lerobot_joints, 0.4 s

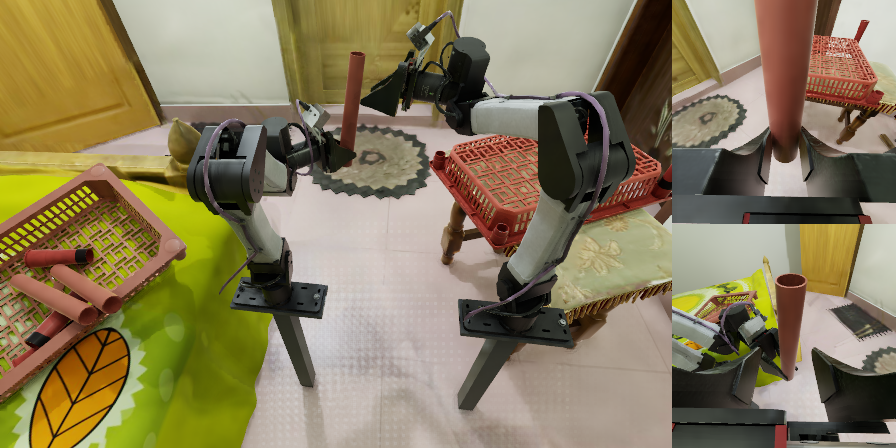R joints 26 90 64 35 -52 16, 334 72 329, 19 98 10, 97 -17 -15, 71. L joints 4 78 22 55 56 0, 330 131 181, 62 -79 -1, -79 -62 1, 33. Camera -406 2 720, 66 16 -73, 16 -98 -7
{"right_j1.pos": 26.1, "right_j2.pos": 90.4, "right_j3.pos": 64.1, "right_j4.pos": 35.3, "right_j5.pos": -52.5, "right_j6.pos": 15.8, "right_grip.pos": 81, "left_j1.pos": 3.9, "left_j2.pos": 77.6, "left_j3.pos": 22.2, "left_j4.pos": 54.8, "left_j5.pos": 55.9, "left_j6.pos": 0.0, "left_grip.pos": 38}

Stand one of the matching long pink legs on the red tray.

{"right_j1.pos": 32.5, "right_j2.pos": 97.0, "right_j3.pos": 72.9, "right_j4.pos": 30.5, "right_j5.pos": -44.1, "right_j6.pos": 12.9, "right_grip.pos": 81, "left_j1.pos": 3.9, "left_j2.pos": 77.6, "left_j3.pos": 22.2, "left_j4.pos": 54.8, "left_j5.pos": 55.9, "left_j6.pos": 0.0, "left_grip.pos": 0}
